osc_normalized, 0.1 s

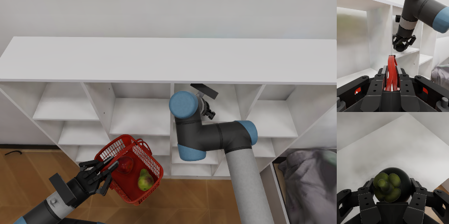R 623 -121 268, 51 -32 -80, -58 -81 -5, 55. L 378 190 302, 71 -70 -6, -70 -71 0, 15. Camera 142 3 971, 55 1 -84, 1 -100 0

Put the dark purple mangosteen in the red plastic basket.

[-0.042, 0.012, 0.029, -0.054, -0.016, 0.036, 0.65, 0.000, 0.000, 0.000, 0.000, 0.000, 0.000, 1.00]
